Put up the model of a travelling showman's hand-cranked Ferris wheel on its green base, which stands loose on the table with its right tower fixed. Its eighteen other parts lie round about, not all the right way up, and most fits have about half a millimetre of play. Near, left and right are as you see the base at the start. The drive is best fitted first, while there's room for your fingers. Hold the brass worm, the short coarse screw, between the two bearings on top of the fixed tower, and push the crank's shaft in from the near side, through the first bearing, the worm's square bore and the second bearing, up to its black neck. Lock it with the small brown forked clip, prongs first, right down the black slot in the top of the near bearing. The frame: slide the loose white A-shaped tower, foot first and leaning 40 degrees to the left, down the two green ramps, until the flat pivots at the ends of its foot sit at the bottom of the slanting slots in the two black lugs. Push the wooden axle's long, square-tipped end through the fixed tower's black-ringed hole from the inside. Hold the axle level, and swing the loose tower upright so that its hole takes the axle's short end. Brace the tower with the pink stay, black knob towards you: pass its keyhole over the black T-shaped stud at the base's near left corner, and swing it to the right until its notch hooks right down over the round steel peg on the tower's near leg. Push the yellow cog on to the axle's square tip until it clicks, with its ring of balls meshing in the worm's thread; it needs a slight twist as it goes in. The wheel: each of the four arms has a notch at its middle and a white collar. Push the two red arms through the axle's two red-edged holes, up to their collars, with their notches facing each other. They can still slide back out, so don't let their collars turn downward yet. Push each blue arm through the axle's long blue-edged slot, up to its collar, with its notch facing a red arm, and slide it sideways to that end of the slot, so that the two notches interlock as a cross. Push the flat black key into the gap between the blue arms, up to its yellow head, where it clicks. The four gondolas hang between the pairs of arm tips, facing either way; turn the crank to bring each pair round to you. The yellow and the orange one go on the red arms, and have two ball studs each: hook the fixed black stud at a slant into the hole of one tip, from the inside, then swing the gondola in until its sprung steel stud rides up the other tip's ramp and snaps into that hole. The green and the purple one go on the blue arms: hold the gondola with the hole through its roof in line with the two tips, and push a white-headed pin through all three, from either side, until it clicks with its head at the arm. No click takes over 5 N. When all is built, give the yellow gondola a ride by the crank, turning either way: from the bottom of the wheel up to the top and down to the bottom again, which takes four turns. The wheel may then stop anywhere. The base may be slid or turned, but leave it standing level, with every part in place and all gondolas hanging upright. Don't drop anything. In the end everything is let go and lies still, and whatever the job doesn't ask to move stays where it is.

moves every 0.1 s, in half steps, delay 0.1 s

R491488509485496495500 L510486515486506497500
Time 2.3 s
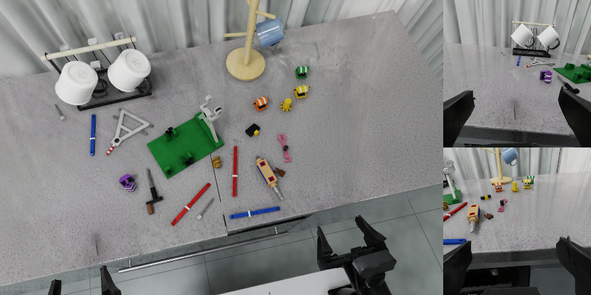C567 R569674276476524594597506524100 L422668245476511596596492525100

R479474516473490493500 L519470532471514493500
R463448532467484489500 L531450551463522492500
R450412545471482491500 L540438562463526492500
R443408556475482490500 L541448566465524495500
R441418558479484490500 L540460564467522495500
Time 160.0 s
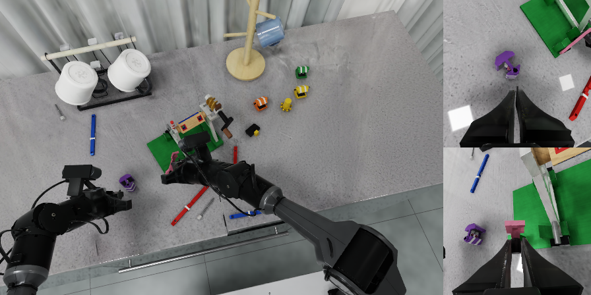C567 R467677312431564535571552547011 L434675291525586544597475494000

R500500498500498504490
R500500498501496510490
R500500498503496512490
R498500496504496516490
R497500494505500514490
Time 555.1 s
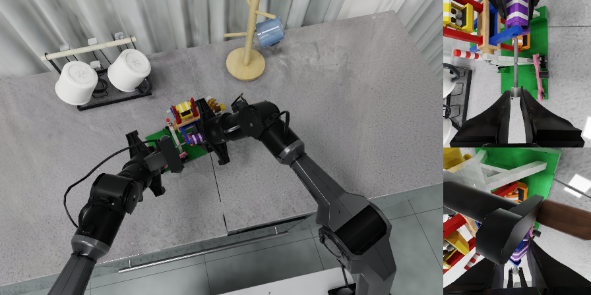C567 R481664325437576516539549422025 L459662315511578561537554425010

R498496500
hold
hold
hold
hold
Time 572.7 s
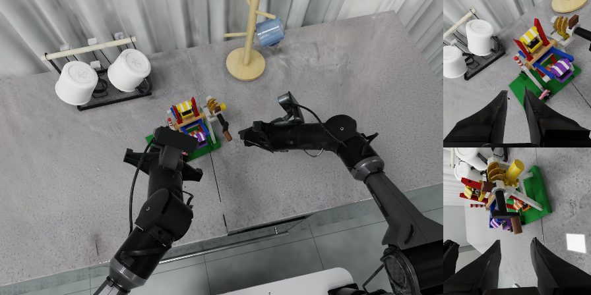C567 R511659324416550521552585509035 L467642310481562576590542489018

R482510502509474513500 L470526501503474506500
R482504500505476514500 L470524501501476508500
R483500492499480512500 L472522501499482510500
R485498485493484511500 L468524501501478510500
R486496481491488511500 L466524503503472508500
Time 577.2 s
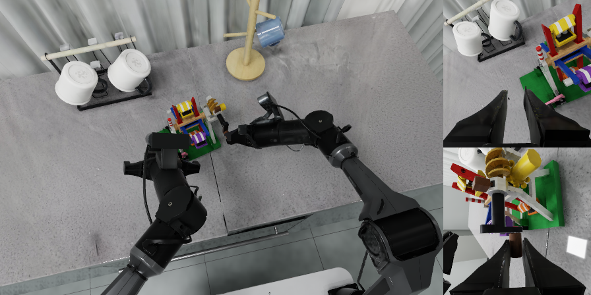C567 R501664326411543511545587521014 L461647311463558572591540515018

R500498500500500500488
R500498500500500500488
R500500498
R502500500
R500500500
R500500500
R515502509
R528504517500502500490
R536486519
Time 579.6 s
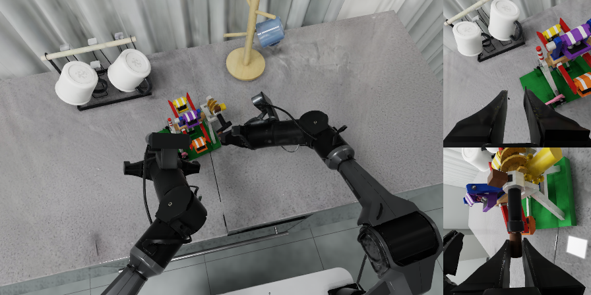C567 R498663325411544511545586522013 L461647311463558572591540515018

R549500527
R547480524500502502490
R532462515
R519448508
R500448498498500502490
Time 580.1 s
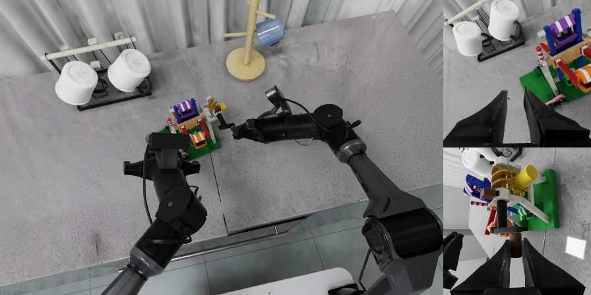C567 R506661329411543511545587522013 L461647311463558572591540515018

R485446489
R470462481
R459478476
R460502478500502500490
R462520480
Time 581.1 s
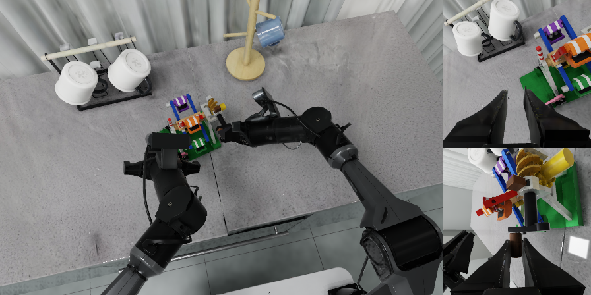C567 R497657324410543511544587522013 L461647311463558572591540515018

R504536504
R507534505498502498490
R509534507
R509526505
R513524509
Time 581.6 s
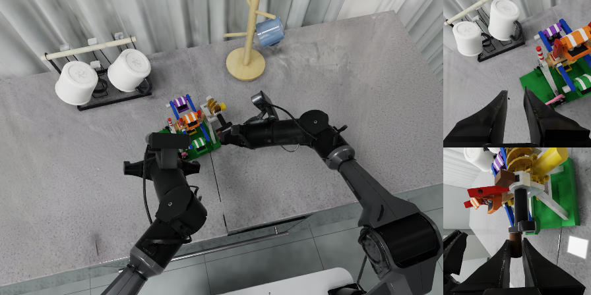C567 R497661324410543511545587522013 L461647311463558572591540515018

R517522510498502500490
R517520510
R515518509
R513514509
R513510507
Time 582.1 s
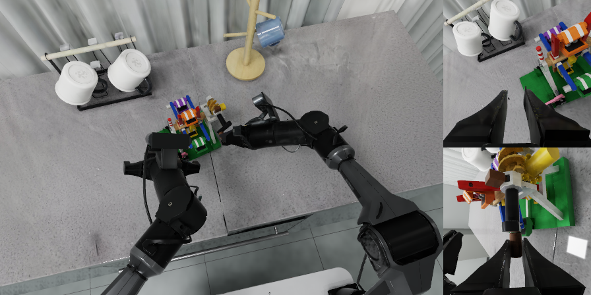C567 R498663324410543511545587522013 L461647311463558572591540515018

R511510507
R511510507
R509508505
R504504502
hold
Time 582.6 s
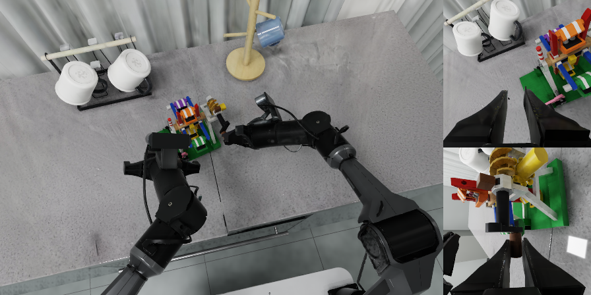C567 R500664325411544511545587521013 L461647311463558572591540515018

hold
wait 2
R513506507
R528512515502502500490
R536498521
R540484522
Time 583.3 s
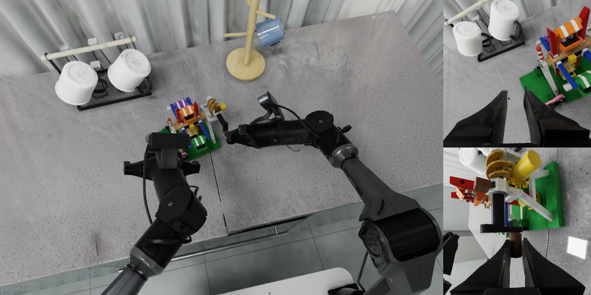C567 R502664327410543512544587521013 L461647311463558572591540515018

R530466515
R521452510500500500490
R504450500
R491444493500500500490
R476454484
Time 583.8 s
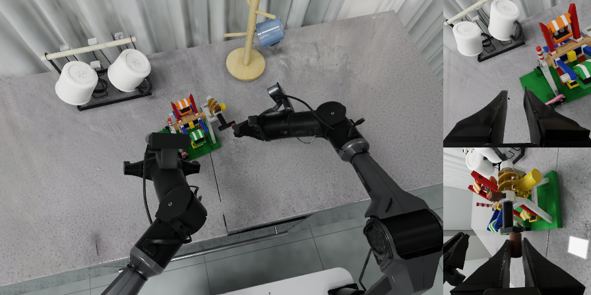C567 R506658329410542511544588521013 L461647311463558572591540515018

R464462477
R455484474502498500490
R453502476
R462526482502500496490
R471542487
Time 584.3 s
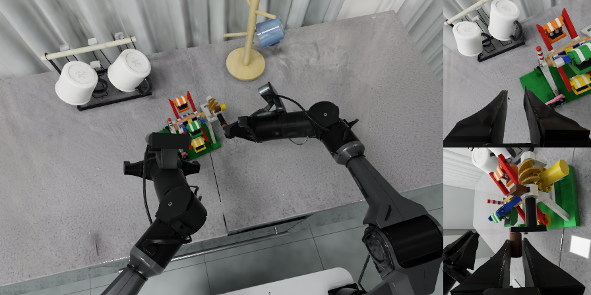C567 R500655325410542510543588521013 L461647311463558572591540515018

R487550495
R502554504
R519550514500502498490
R532542521
R541520524
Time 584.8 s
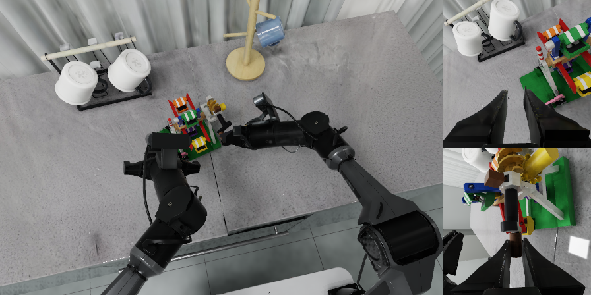C567 R499663325410543511544587521013 L461647311463558572591540515018

R545500524502502498490
R536478519
R530464517502500500490
R517454508
R504446500
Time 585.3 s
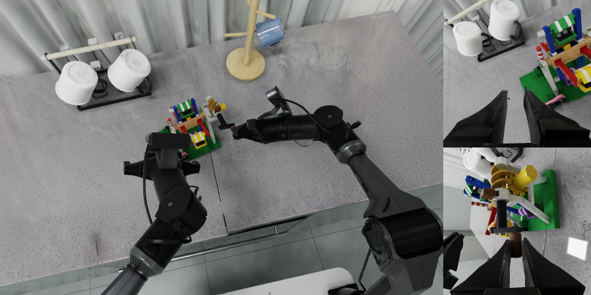C567 R506661329410542512544587522013 L461647311463558572591540515018

R487450491500500500490
R474450482
R462468478
R453484474502498498490
R456508478
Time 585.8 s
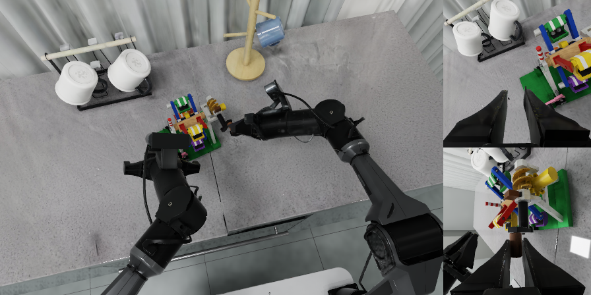C567 R503654327410542511543588521013 L461647311463558572591540515018

R460528480500500496490
R475544488
R488552497500502496490
R494540499
R507536505
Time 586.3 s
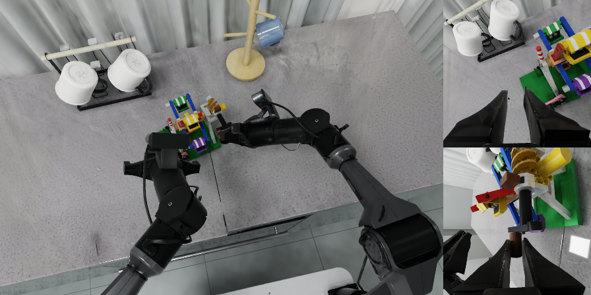C567 R497660324410543511544587521013 L461647311463558572591540515018

R513530509502502498490
R515528511
R517520512
R517512512
R517506510
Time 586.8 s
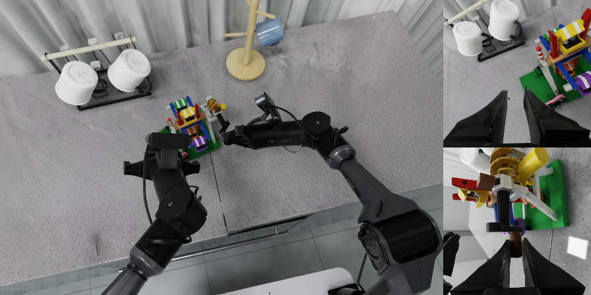C567 R500664326411543512545587521013 L461647311463558572591540515018

R515504509
R515498509
R517494508500498500490
R515494507
R508496503
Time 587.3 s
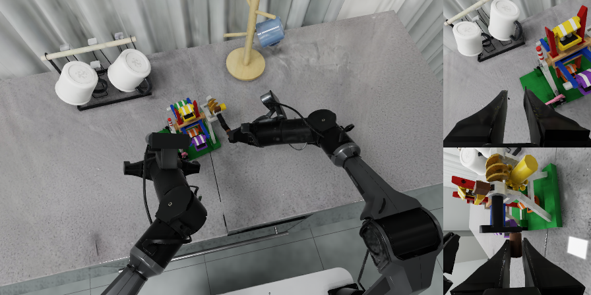C567 R503664327410543512544587521013 L461647311463558572591540515018

hold
hold
hold
hold
hold
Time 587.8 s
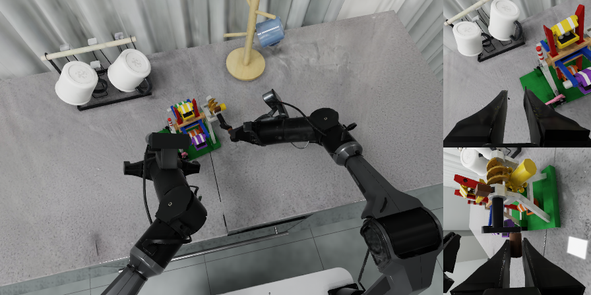C567 R504664328410543511544587521013 L461647311463558572591540515018

hold
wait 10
R511492507502502502490
R523482514
R521462510
R515448507
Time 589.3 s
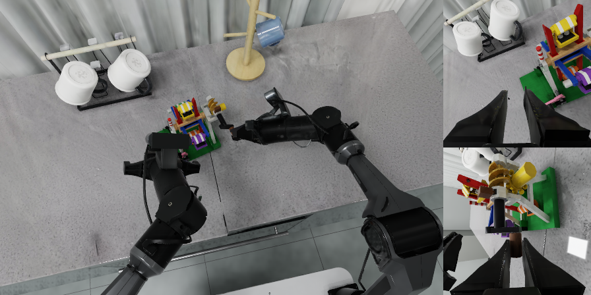C567 R505662328410542511544587522013 L461647311463558572591540515018

R495446494
R481444486502502502490
R466458479
R455474474
R453498476502500500490
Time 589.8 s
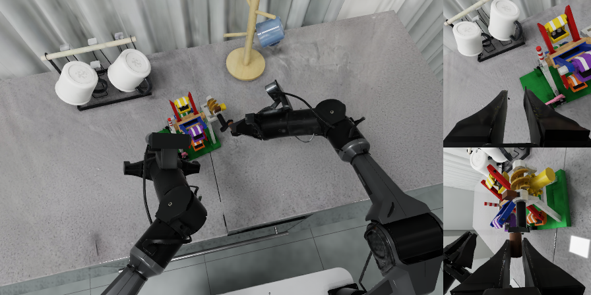C567 R503655327410542511543588521013 L461647311463558572591540515018

R458520478
R473538487
R483550494502504498490
R502552504
R517554512
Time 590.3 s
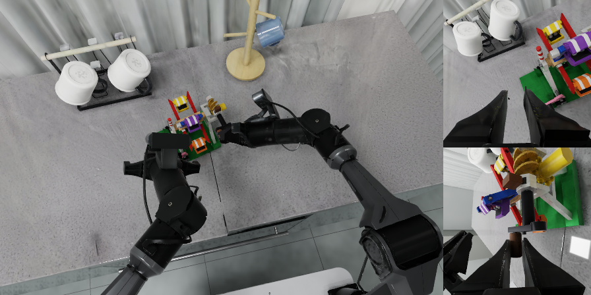C567 R497659324410542511544587521013 L461647311463558572591540515018

R532540519
R543526526502502500490
R545500524
R542482522
R530462515502502502490
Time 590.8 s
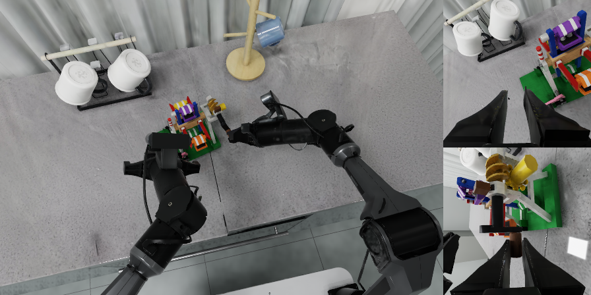C567 R504664327410542512544587521013 L461647311463558572591540515018

R521450510
R502446498
R487440491502502502490
R472452483
R459466476502500502490
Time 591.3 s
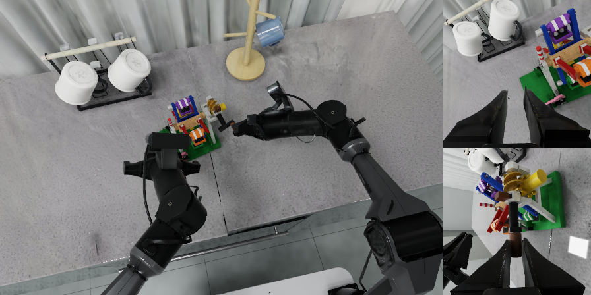C567 R505656328410542511544588521013 L461647311463558572591540515018

R455490476
R453510476502500498490
R466532483
R477546490
R496552500502502500490
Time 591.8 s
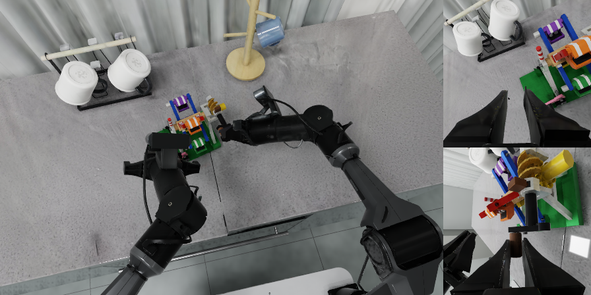C567 R498657324410543511544587521013 L461647311463558572591540515018

R511554509502502498490
R511542507
R519528512
R526520516502504500490
R525516514
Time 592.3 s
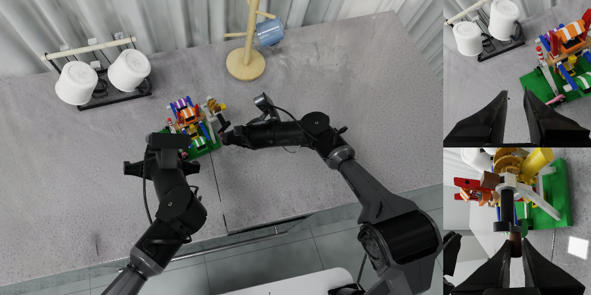C567 R499664325410543512544587521013 L461647311463558572591540515018

R528504515
R528492515
R527486513
R523480510500500500490
R515484507
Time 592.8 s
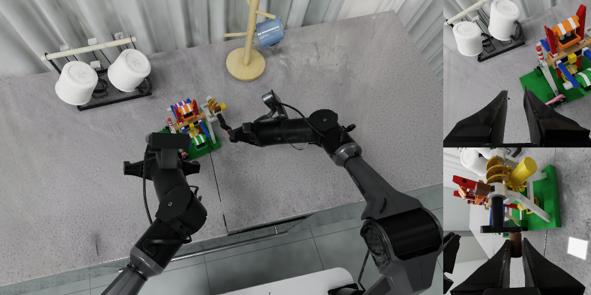C567 R504663327410542512544587521013 L461647311463558572591540515018

R508488503
R504494502
R502496502
R502496500
R502496500
R502496502
R502496500
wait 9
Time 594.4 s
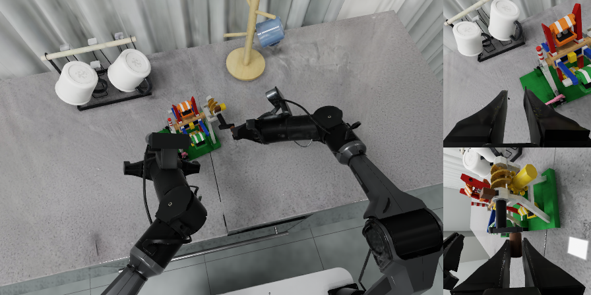C567 R505662328410542512544587521013 L461647311463558572591540515018

hold
hold
hold
R500502500500500500515
R500502500500500500515
R500502500500500500511
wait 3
R514496499
R524490498
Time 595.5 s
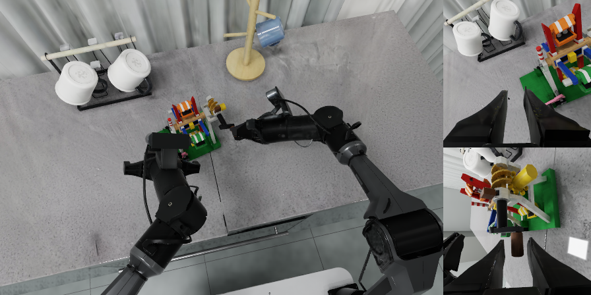C567 R506662328410542512544587521026 L461647311463558572591540515018

R530486495
R520490494
R515492492
R513494493
R515494492
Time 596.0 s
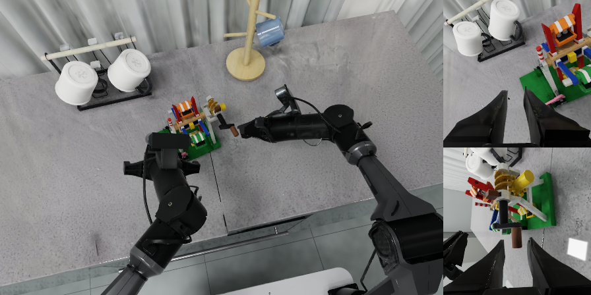C567 R510659328410542513544587521026 L461647311463558572591540515018

R515494492
R515496492
R515496492
R512498495
R506500495
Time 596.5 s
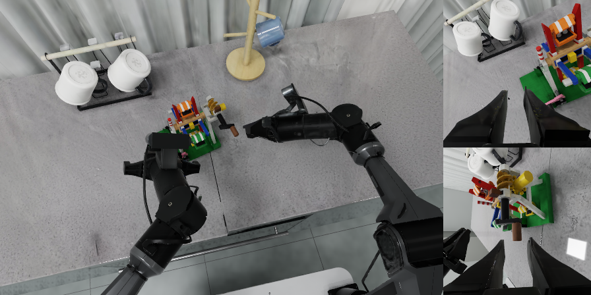C567 R514657328410542513544587522026 L461647311463558572591540515018

R502502496
R500502496
R500504496
R500504498
R500502498
hold
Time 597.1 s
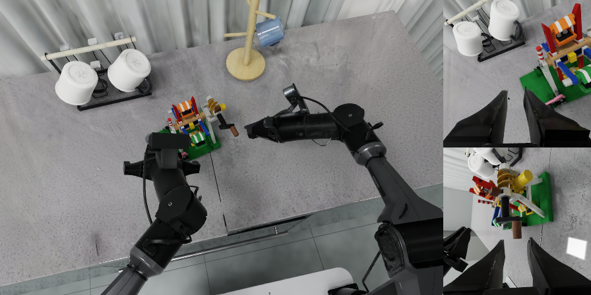C567 R514657327410542513544587522026 L461647311463558572591540515018

hold
hold
hold
hold
hold
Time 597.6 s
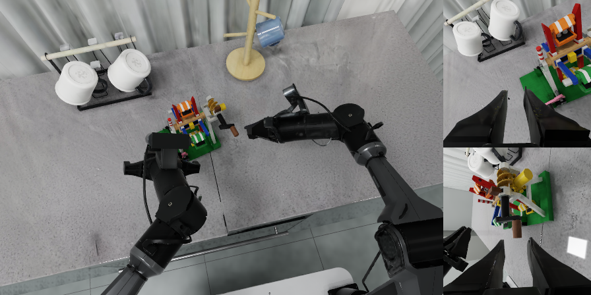C567 R514657327410542512544587521026 L461647311463558572591540515018

hold
hold
hold
hold
hold
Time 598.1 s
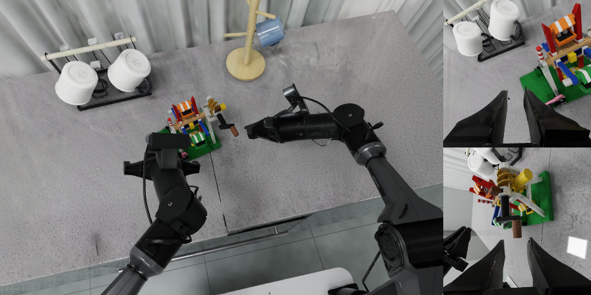C567 R514657327410542512544587521026 L461647311463558572591540515018

hold
hold
hold
hold
hold
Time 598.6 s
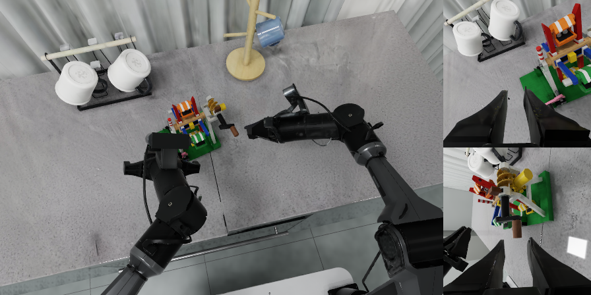C567 R514657327410542512544587521026 L461647311463558572591540515018

done
